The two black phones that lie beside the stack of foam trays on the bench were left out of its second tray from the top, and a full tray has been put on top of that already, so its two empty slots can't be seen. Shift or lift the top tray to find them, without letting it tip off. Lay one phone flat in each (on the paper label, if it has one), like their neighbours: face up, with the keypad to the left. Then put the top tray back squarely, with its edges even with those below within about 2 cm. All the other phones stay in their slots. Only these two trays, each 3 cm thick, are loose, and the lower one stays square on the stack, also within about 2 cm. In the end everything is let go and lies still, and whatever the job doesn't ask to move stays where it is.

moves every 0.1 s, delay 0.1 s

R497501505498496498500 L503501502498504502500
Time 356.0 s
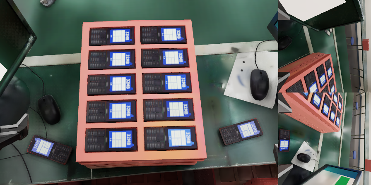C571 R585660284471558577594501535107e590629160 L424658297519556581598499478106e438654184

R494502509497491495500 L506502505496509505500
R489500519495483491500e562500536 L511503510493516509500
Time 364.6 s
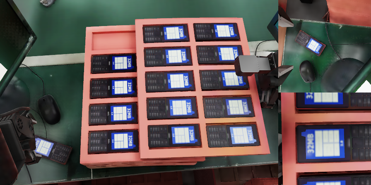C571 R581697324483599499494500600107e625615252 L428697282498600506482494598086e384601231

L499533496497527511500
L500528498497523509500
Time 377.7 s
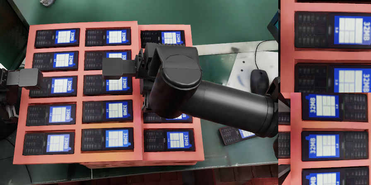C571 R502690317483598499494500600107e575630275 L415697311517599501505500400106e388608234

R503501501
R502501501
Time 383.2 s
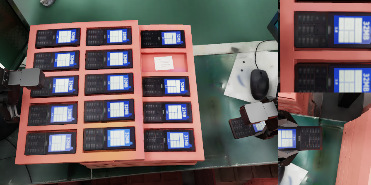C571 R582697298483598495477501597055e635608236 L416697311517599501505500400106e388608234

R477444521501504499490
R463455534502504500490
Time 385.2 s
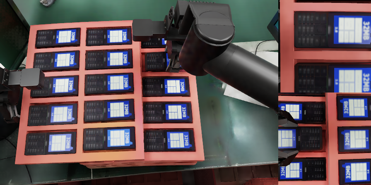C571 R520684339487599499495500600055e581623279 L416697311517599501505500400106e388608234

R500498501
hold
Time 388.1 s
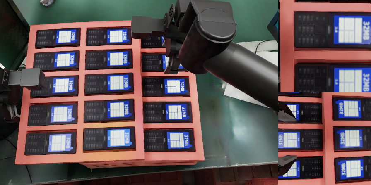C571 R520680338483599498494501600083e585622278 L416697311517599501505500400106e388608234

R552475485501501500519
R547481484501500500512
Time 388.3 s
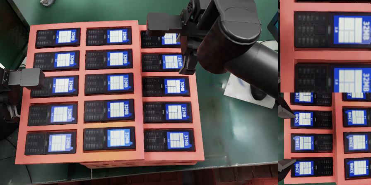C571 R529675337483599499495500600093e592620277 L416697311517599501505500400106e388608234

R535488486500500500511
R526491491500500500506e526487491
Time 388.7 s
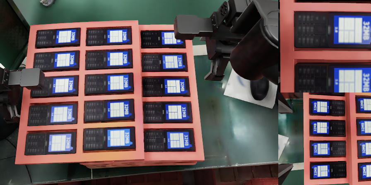C571 R541670332482598499495500600106e605617272 L416697311517599501505500400106e388608234

hold
hold
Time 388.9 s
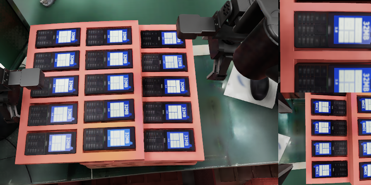C571 R542670332483598499495500600106e606616272 L416697311517599501505500400106e388608234

hold
R506498494 L508499500
R511496487 L515499500
R517494479 L525496500
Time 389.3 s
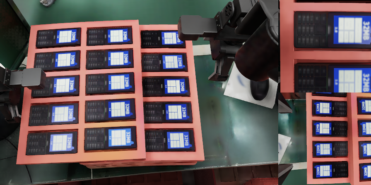C571 R543669331483599500495499600106e607616271 L418697311517599501506500400106e388608235

R521492473 L531493500
R523491471 L537490499
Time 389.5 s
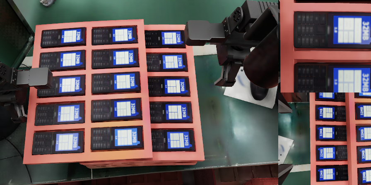C571 R547668327483598500495499600106e612615268 L423696311516599501506500400106e389609236

R523492471e528486478 L539489498
R522492472e526484478 L539489499
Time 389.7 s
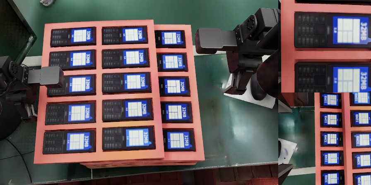C571 R552666321482598499495500600106e618613264 L430695311517599501506500400106e390610238

R523491474 L537489500
R517493480 L537491499
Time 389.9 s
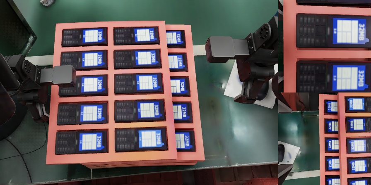C571 R558663314483598499495500600106e624609259 L440692311517599501506500400105e392611241

R513496485 L538494499e514513511
R506498492 L531497499e513513509
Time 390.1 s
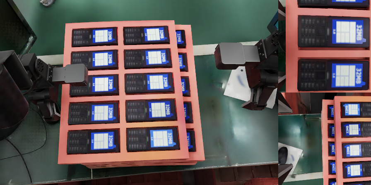C571 R560663312483598499495500600106e626608256 L445691311516599501506500400105e394612243

R503500498 L525500498
L516501498
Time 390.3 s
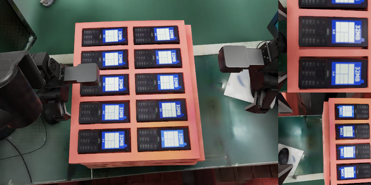C571 R561662310483599499495500600106e627607255 L451690311517599501505500400105e397615245

L514500499
L508500499
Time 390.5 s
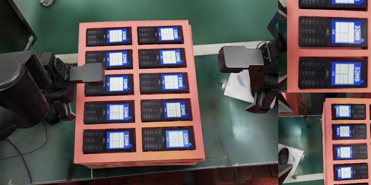C571 R561662310483599499495500600106e627607255 L454690311517599501506500400106e398616246

L504500499
L492501499
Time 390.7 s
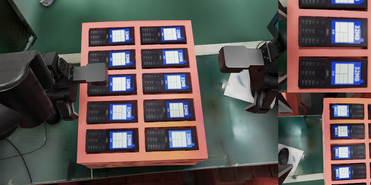C571 R561662310483599499495500600106e627607255 L456690312517599501506500400106e399616247

L484501499
L477492500
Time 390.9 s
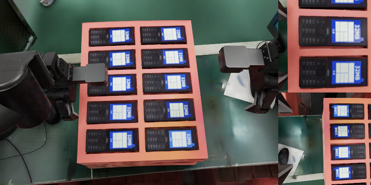C571 R561662310483599499495500600106e627607255 L455690311518598501504501400106e398616246

L473483501
L476468505
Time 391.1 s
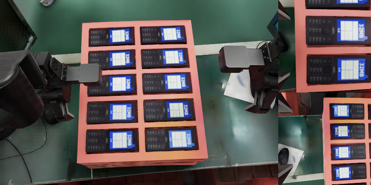C571 R561662310483599499495500600106e628607255 L452688311518598500504500400106e396614245

L478458507
L480456509
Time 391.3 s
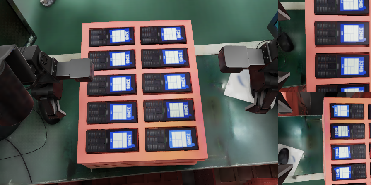C571 R561662310483599499495500600106e628607255 L448681311518598500504499400106e394610243

L481459508
L485470506
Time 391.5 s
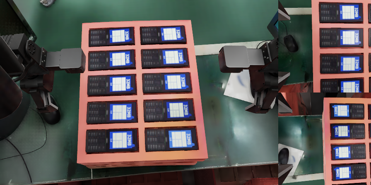C571 R561662310483599499495500600106e628607255 L444670312518598500504499400106e391606243

L488478505
L491490502e498500496
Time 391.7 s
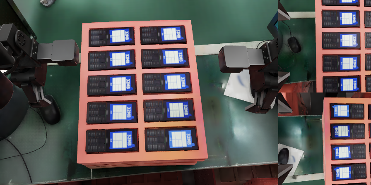C571 R561662310483599499495500600106e628607255 L443666313518598501504500400106e391604242

L494497502e499503497
L496502499
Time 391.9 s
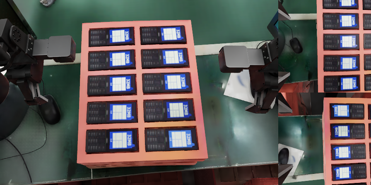C571 R561662310483599499495500600106e628607255 L442664314518598501504501400106e390604242

L496502499
L495501500
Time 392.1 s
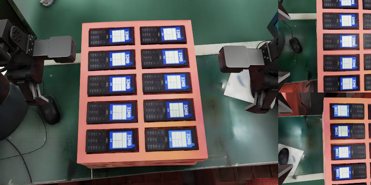C571 R561662310483599499495500600106e628607255 L443665314518598501504501400106e391604242

L495501500
L496501500
L497501500
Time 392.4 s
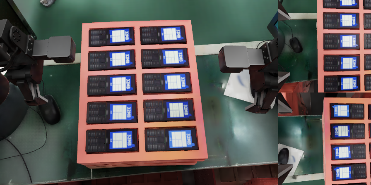C571 R561662310483599499495500600106e628607255 L442665313518598501504500400106e390604242

L498501500
hold
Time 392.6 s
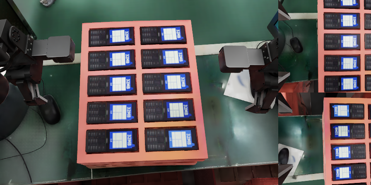C571 R561662310483599499495500600106e628607255 L442665313517598501505500400106e390604242

hold
hold
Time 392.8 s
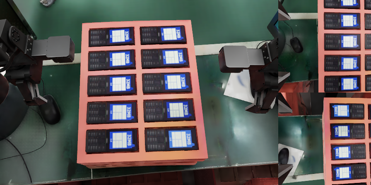C571 R561662310483599499495500600106e628607255 L442665313517598501505500400106e390604242

hold
hold
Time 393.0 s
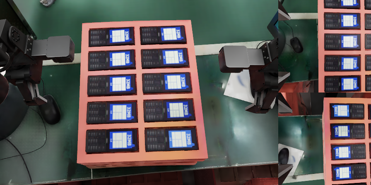C571 R561662310483599499495500600106e628607255 L442665313517598501505500400106e390604242

hold
hold
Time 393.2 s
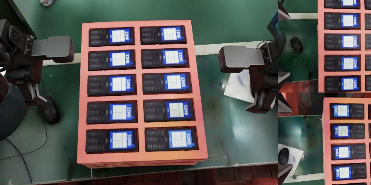C571 R561662310483599499495500600106e628607255 L442665313517598501505500400106e390604242

hold
hold
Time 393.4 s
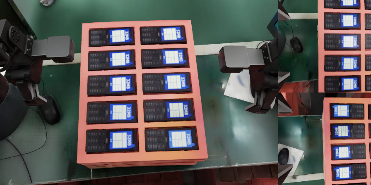C571 R561662310483599499495500600106e628607255 L441665313517598501505500400106e390604242

hold
hold
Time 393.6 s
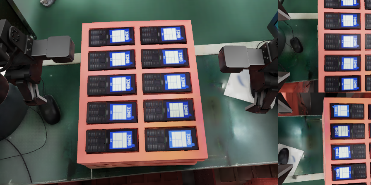C571 R561662310483599499495500600106e628607255 L441665313517598501505500400106e390604242

hold
hold
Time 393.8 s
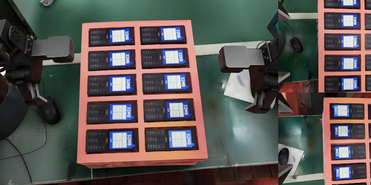C571 R561662310483599499495500600106e628607255 L441665313517598501505500400106e390604242

done
